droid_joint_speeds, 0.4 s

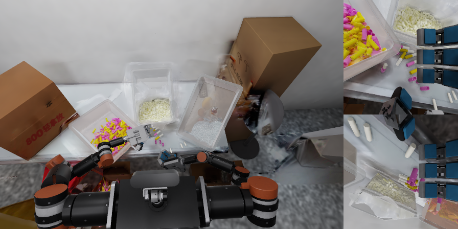R joints 132 -85 12 58 -76 34 -155, 400 -79 11, 96 -3 -26, -4 -100 -3, 20, tips -99 -69 133, -92 -100 128, -67 -117 125, -40 -131 120. L joints -128 -69 -32 105 122 23 38, 451 115 170, 37 14 -92, 73 -66 19, 20, tips -100 70 133, -91 102 127, -64 116 124, -36 127 116. Camera -103 -37 1370, 53 -4 -84, -5 -100 1

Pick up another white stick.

[-0.01, -0.02, 0.01, -0.07, 0.02, 0.03, -0.12, 0.83, 0.000, 0.000, 0.000, 0.000, 0.000, 0.000, 0.000, 0.000, 0.000, 0.000, 0.000, 0.000, 0.00, 0.00, 0.00, 0.00, 0.00, 0.00, 0.00, 0.84, 0.000, 0.000, 0.000, 0.000, 0.000, 0.000, 0.000, 0.000, 0.000, 0.000, 0.000, 0.000]
